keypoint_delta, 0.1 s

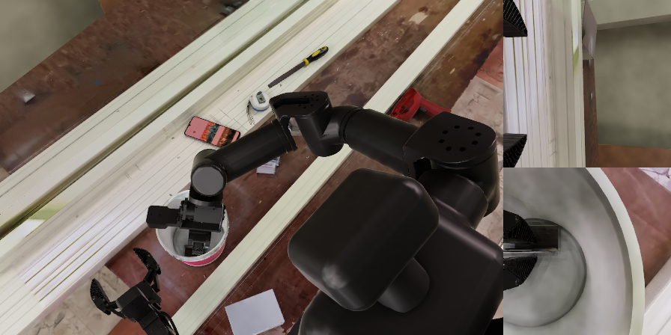R -148 1105 293, -16 99 -6, 4 7 100, 14. L -336 992 221, -63 24 73, 76 0 65, 105. Camera 1140, 0 90 43, 100 0 0

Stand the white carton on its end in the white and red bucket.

R501486500500499494500500503
